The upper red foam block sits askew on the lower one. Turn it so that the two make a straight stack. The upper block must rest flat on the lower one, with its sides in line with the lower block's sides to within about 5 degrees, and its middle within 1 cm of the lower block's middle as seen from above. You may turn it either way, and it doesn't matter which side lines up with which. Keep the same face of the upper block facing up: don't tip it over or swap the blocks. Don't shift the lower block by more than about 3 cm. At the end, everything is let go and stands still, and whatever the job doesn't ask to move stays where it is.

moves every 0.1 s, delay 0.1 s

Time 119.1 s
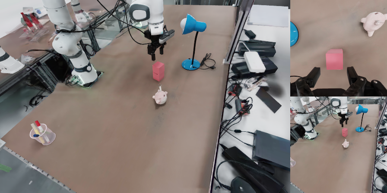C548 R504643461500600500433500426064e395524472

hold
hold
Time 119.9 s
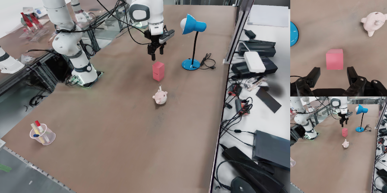C548 R504643461500600500433500426064e395524472

hold
hold
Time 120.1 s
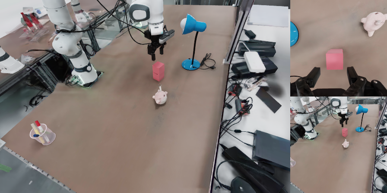C548 R504643461500600500433500426064e395524472

hold
hold
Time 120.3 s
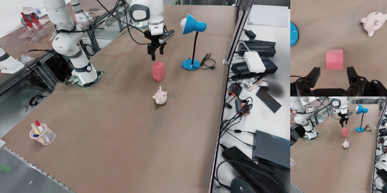C548 R504643461500600500433500426064e395524472

done
